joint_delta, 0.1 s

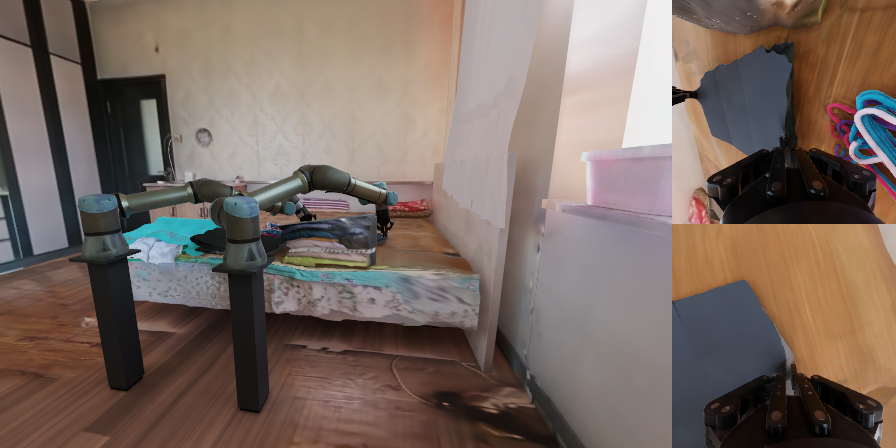R joints 51 -18 34 -119 -91 -205, 808 -785 58, 16 -14 -98, -24 -97 10, 10. L joints 47 -9 24 -140 -101 -58, 804 -342 74, 27 -51 -82, -12 82 -55, 10. Camera -887 -803 438, 97 18 -18, 19 -98 0

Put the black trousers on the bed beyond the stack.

R499503500500501499490 L501504496499499500490
